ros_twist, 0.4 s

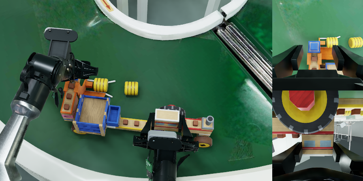R 372 11 122, 97 11 -20, -11 99 1, 63. L 436 280 184, 51 4 -86, 8 -100 0, 53. Camera 10 22 1019, 42 9 -90, 20 -98 0

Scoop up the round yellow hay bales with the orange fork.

right_twist: {linear: {x: -0.001, y: 0.003, z: 0.005}, angular: {x: 0.00, y: 0.01, z: 0.00}}
right_gripper: {position: 0.022}
left_twist: {linear: {x: 0.001, y: -0.001, z: 0.002}, angular: {x: 0.00, y: 0.00, z: 0.00}}
left_gripper: {position: 0.054}
